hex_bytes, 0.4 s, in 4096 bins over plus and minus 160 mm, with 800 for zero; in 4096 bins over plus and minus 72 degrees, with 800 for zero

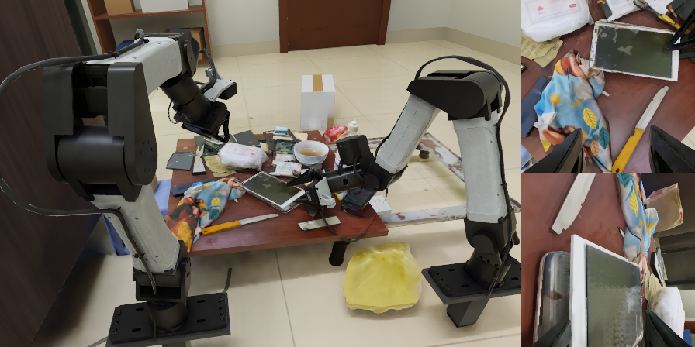R 87 507 709, -92 38 13, -33 -89 32, 43. L -99 321 670, 32 83 47, 83 -1 -55, 44. Camera 548, 0 53 85, 100 0 0

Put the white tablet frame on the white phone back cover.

81C7AE7E48787FB85569B8008008008008008008C9
